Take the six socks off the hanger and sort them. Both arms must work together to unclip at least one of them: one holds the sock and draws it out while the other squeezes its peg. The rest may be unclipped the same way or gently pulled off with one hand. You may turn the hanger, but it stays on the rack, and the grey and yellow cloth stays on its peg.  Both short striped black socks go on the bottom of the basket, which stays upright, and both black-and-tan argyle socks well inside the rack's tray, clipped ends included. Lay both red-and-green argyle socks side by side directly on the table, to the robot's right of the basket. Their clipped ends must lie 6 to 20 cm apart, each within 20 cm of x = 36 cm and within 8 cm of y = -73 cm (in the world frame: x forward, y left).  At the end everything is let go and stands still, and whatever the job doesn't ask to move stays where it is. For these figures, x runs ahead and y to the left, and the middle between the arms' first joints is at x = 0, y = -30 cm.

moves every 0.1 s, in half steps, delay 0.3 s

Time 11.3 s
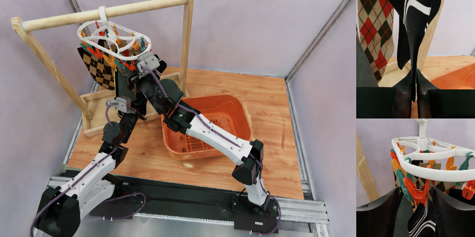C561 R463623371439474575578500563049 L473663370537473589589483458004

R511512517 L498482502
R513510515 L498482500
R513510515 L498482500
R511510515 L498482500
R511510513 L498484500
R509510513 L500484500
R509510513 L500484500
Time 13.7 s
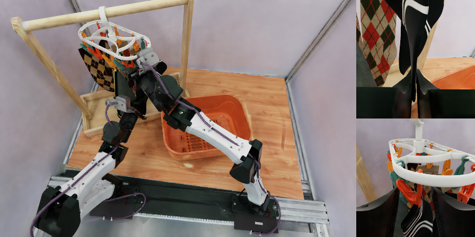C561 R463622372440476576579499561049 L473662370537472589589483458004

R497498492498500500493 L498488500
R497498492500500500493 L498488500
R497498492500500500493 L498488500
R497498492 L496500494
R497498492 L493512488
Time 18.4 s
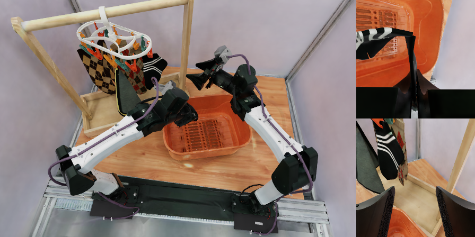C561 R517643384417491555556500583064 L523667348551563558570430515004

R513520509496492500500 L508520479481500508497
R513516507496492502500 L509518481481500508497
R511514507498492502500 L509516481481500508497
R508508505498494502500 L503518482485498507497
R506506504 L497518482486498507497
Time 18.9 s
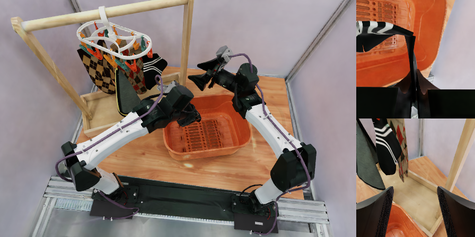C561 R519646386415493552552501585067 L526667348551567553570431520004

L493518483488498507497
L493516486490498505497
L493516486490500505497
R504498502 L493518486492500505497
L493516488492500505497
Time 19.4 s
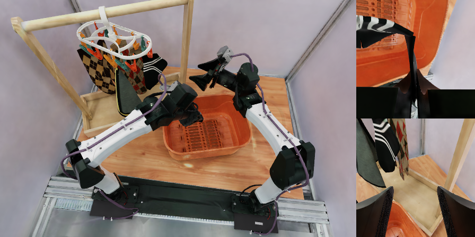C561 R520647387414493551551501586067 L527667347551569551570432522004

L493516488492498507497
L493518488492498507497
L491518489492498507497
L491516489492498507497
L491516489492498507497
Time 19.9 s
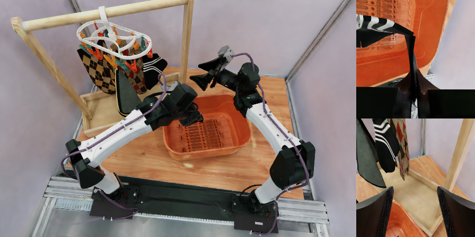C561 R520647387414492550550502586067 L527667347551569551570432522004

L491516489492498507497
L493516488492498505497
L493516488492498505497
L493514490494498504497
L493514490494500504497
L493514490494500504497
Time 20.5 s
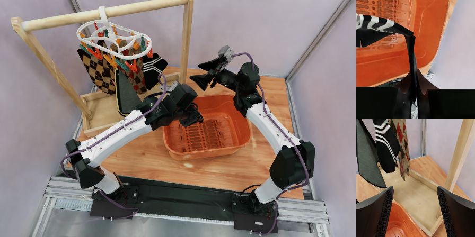C561 R521647387414492550550502587067 L527667346551570550570433523004

L493514490494500504497
L493514492494500504497
L493514490494500504497
L493514490494500504497
L493514492494500504497
L493514492494500504497
L493514492494500504497
L493514492494500504497
L506528498494500504497
L518542503494498504497
L523570506496498504497
L523594508
L517608511
L513578513
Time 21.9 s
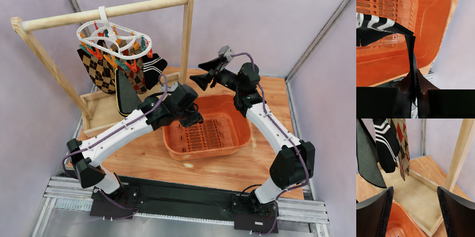C561 R521647387414492550550502587067 L528670346550572549571434524004

L517566517504498494497
L520566521506498494497
L517588519504498494497
L513576515
L515576517
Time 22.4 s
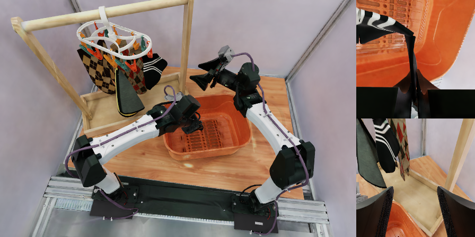C561 R521647387414492550550502587067 L530687347548574547573436525004

L517574519506498494497
L517586519506498494497
L511576515
L509576515
L511572515504498496497
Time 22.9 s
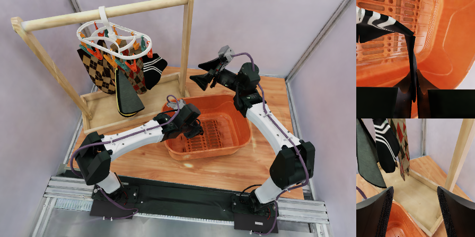C561 R521647387414492550550502587067 L532702348548574547573436525004

L509584515504500496497
L505576512
L501574510
L501564510504498496497
L501544510506498494497
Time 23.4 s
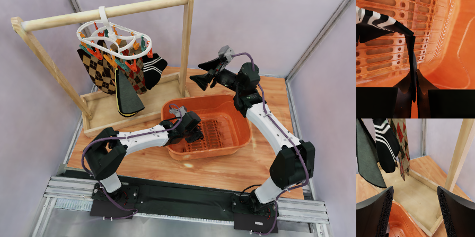C561 R521647387414492550550502587067 L534718349548574547574437525004

L494536506
L490524503502498500536
L492514503502498500536
L490514503500498500530
L488516501
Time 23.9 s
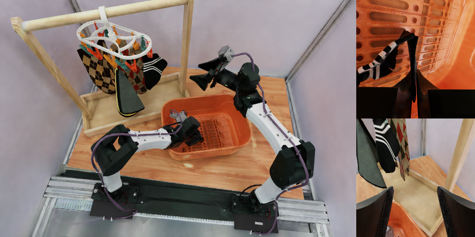C561 R521647387414492550550502587067 L535724350550572548572435524008

L488518501
L488518501
L488516501
L488518501
L488518501
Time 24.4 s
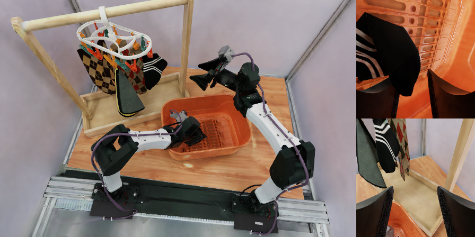C561 R521647387414492550550502587067 L535724350550572548571434524038

L477492490
L466466481
L464464479
L462438477
L464424479
L464424479
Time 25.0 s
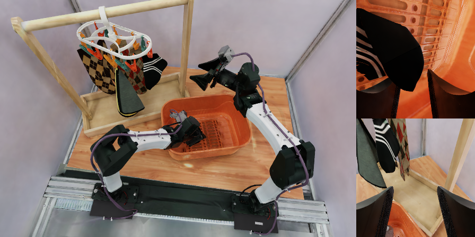C561 R521647387414492550550502587067 L534722349550572548572435524038

L471410482
L477398486
L477392486
L477418486
L469424484
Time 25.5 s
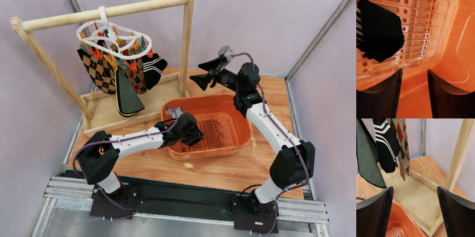C561 R521647387414492550550502587067 L530708347550572548571434524038

L461428483
L454416481
L461422487
L449424488507496508500
L433434489509494515500
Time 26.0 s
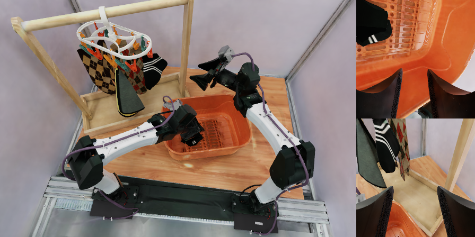C561 R521647387414492550550502587067 L528693345549573548572435524038

L421436492512494521500
L406436497516492525500
L396442500520492529500
L384452503520490531500
L400468506516492529500
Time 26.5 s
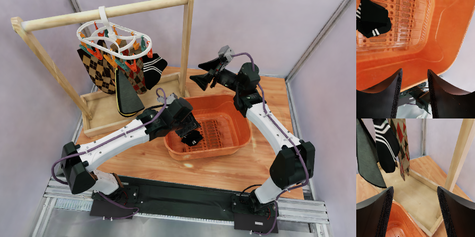C561 R521647387414492550550502587067 L521679343546572551574437523038

L400468506516492529500
L398468506518492529500
L388464505520492531500
L402466504518492527500
L400462506518492527500
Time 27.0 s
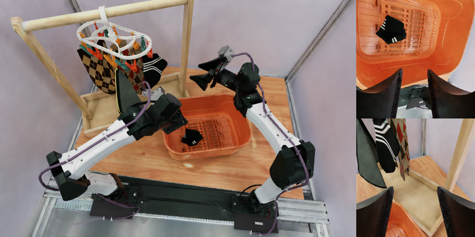C561 R521647387414492550550502587067 L506672344535573559581445521038

L398466506518492529500
L388468507518490531500
L402472504516492527500
L402468504518492527500
L398468504518492529500
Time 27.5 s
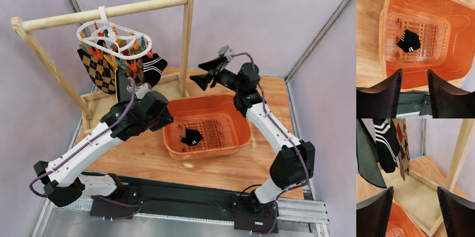C561 R521647387414492550550502587067 L491666345524571566586453520038

L388468507519492533500
L404472503516492527500
L404470503518494529500
L402472502518494529500
L390470504519492533500
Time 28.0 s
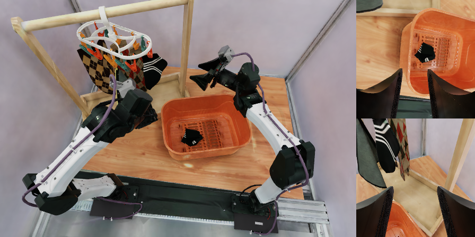C561 R521647387414492550550502587067 L476660346513567573590461520038

L406476503514494529500
R474500498500496502500 L408476501514494529494
R446500496502490502500 L408478503514496531494
R421502496502486504500 L398474506516494531495
R423494494504486504500 L418478502514498527500
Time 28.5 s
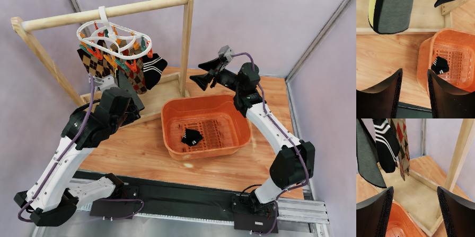C561 R521647387414492550550502587067 L461655347502561579593470521037

R421480494507488508500 L426478506514502525500
R425468496509488509500 L429484509512504527500
R416462498511488511500 L419484516514502529500
R428468498507490510500 L435488513512502523500
R428472506505494508500 L441484513514506523494
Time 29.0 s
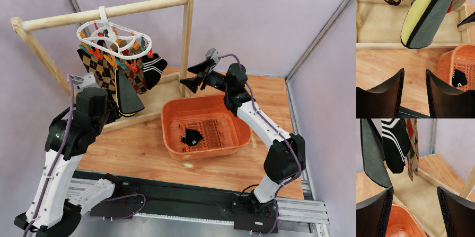C561 R508651387410493542542504591067 L443650347489553584595481525033

R429468513504500506500 L437480517514508525494
R421464522504502506500 L423480520516506527500
R433474517 L439482519514508525500
R437486519 L451480520514512523500
R444492524496506500500 L458478521514514523500
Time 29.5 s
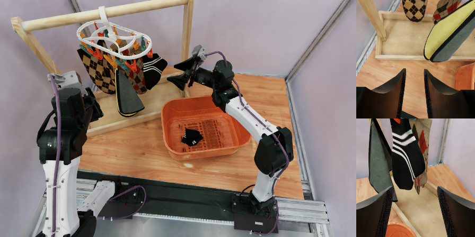C561 R494647388407488536536501593067 L426647347476546585594490532027

R458490521498506500500 L467484519513512519500
R471492510 L481490515509510513500
R486496501496504500460 L503494514507512510500
R492490501498504502460 L507494512507510508500
R492486501500504502460 L503496510504506506500
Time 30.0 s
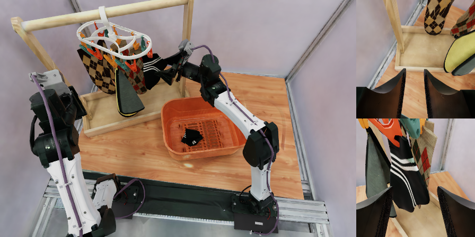C561 R485647392407488536536502593067 L416644349472539587595497532027

R492486501500504502470 L503498508504506506500
R492486501502504502475 L503500508504506504500
R492486501502504502489 L503500508504506504500
R492486499 L500500506504504504500
R492486499 L500500506504504504500
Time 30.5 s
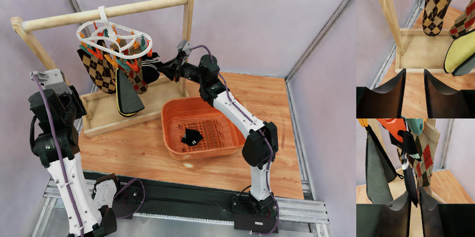C561 R485647392407489536536503593004 L417644349474538589596498529027

R492486499 L500500506502504504500
R494486498 L500500506502504504500
R494486498 L500500506502504504500
R494486498 L498500506
R494486498 L498500506
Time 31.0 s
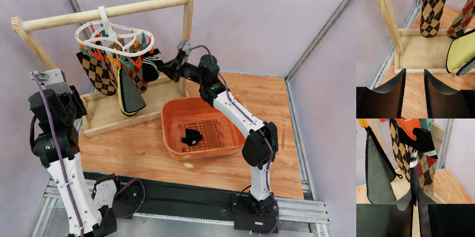C561 R485647392408489536536503593004 L417643349475538589596498528027

R492486497 L498500506
R492486497 L498502506
R494486496 L498502506
R494486496 L498500506
R484484469502510502496 L498500506
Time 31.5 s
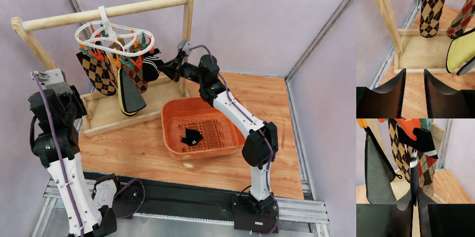C561 R485647392408489537537503593004 L417643349475538589596498528027

R473480442502520502496 L498502506
R466480416502528502496 L498502506
R474470422504524502496 L498500506
R479456429508528503496 L496500506
R483454441508534503496 L496500506
R479468437506540502496 L496500506
R482474447504532502496 L498500506
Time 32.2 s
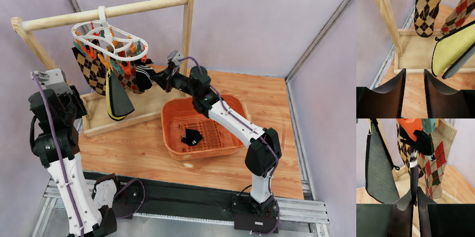C561 R476648379411491544544504590004 L417643349475538589596498528027

R472478446504530502496 L498500506
R471482456504534500496 L498502506
R465482457504542500496 L498502506
R475482468504534500496 L496502506
R462478473504534502496 L496500506
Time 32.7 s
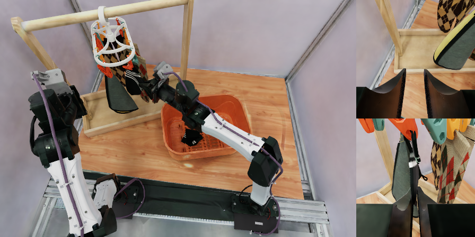C561 R468646369418489556556502583004 L417643349475538589596498528027

R453480488504536502496 L496500506
R439486491502542502496 L498502506
R451494490502534500496 L498502506
R453498486500530498496 L498500506
R460498495500530498496 L498500506
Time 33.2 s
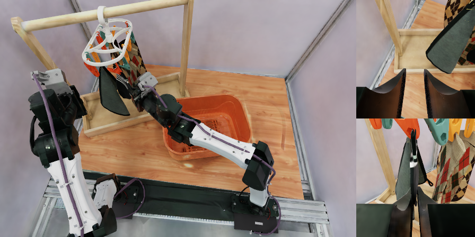C561 R457643362431488571571501570004 L417643349475538589596498528027

R458502501502532500496 L496500506
R458514499502532498496 L496502506
R471520492500522496496 L496500506
R487530493500514494496 L498500506
R504536498500510494496 L498500506
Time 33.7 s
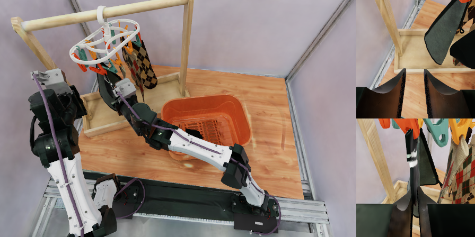C561 R445645360442487581581502558004 L417643349475538589596498528027

R508534501500508498496 L498502506
R506538500 L498500506
R506530496 L496502506
R506520494 L496502506
R505514492 L496502506
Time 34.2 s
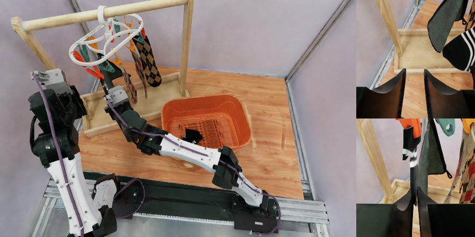C561 R442652359447488584584500553004 L417643349475538589596498528027

R505512492 L498500506
R505512490 L498502506
R505514490 L498500506
R505510490 L496502506
R505508490 L496502506
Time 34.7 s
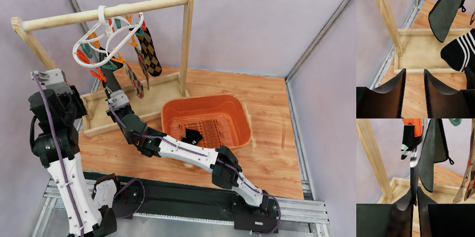C561 R442655360448487584585501553005 L417643349475538589596498528027

R505506490500500494496 L496500506
R505506490500500494496 L498500506
R505506490500500494496 L498500506
R505506490500500494496 L498502506
R505506490500500494496 L496500506
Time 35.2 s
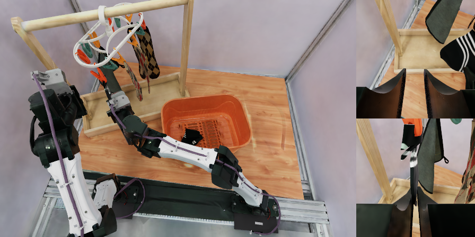C561 R442656360448486584585502553005 L417643349475538589596498528027

R505506490500498494496 L496500506
R503500490 L496500506
R501492490 L498500506
R501478492 L498502506
R504470494 L498502506
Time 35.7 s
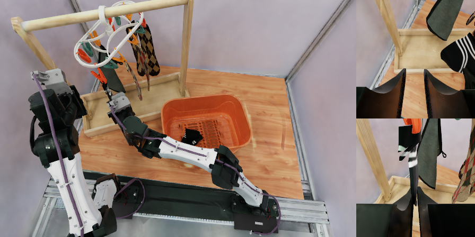C561 R443660360448489585585499552005 L417643349475538589596498528027

R504468494502500506496 L496500506
R504468494502498506496 L496502506
R504468494502498506496 L496500506
R504466496503500508496 L498502506
R504466496503500508496 L498502506
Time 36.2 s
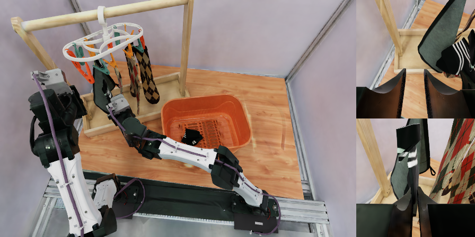C561 R442661359447491584585498553005 L417643349475538589596498527027

R504466496503500508496 L498500506
R504464496503500508496 L496500506
R504464496503500508496 L496500506
R504464496503500508496 L496500506
R504464496503500508496 L498502506
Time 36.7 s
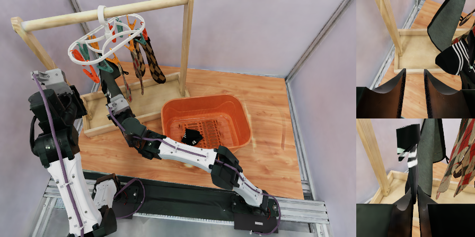C561 R442661359447491584585497553005 L417643349475538589596498527027

R504462496503500508496 L498502506
R504462498503500508496 L498502506
R506462498505500510496 L498502504
R506460498505500510496 L498502504
R520460474505500510496 L498502504
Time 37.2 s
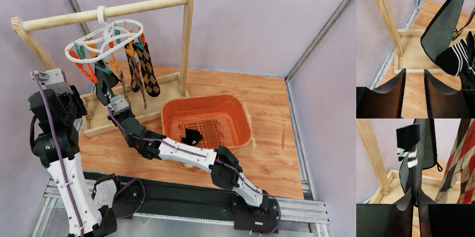C561 R442662359447492584585497553005 L417643349475538589596498527027

R531460456503500510496
R538460443503500512496
R536444445505500516496
R531440460508500519496
R528448474505502518496
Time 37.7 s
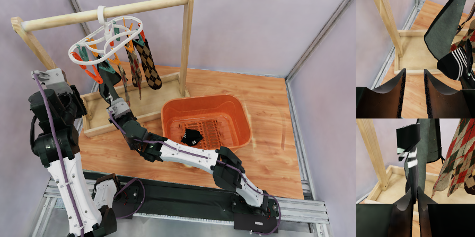C561 R445664354446495584584494553005 L417643350476537590596499527027

R525458482505504514496
R521466484503504512496
R519466483503502512496
R517466483503500512496
R517462485503500512496
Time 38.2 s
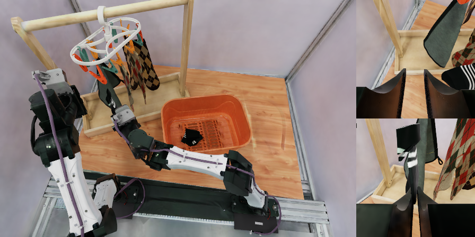C561 R449660347446492584584496553005 L417644350476537590596499526027

R519462485503502512496
R515464489503502512496
R512466493503502512496
R508470497503500510496
R508472499503500510496
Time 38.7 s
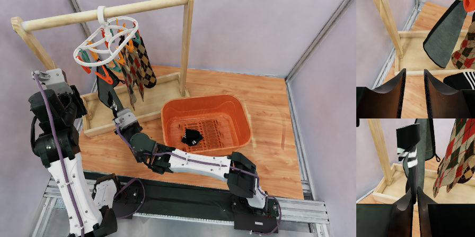C561 R451660344447492584584496553005 L417643350476536590596499526027

R506472500503500510496
R506472500503500510496
R506470500503500510496
R506470500503500510496
R506470500503500510496
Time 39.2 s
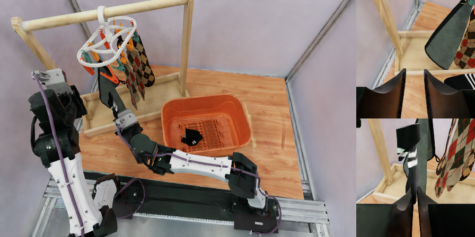C561 R451659344447492584585496553005 L417643350476536590596499526027

R506470500503500510496
R506470500503500510496
R506472500503500510496
R506476500503500508496
R504486500
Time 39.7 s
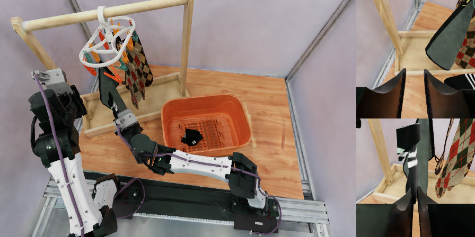C561 R451659344447491584585497553005 L417643350476536590596499526027

hold
R498504502
R498506502
R498506502
R498506502
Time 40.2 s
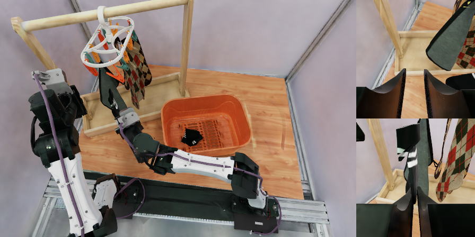C561 R452655344447488584585500553005 L417643350476536590596499526027

R498506502
R498506502
R498506502
R498506502
R498506502
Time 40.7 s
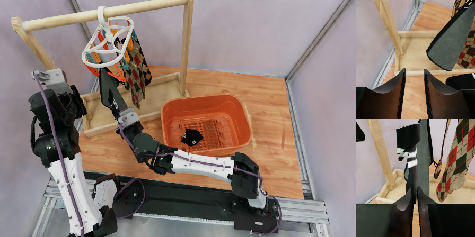C561 R452655344447488584585500553005 L417643350476536590596499526027

R498506502
R498506502
R527510508497500486496
R557512514496498472496
R565512515493498466496
R582500520493496462496
R586496523493494460496
R573516516491492459496
R575530516488492453496
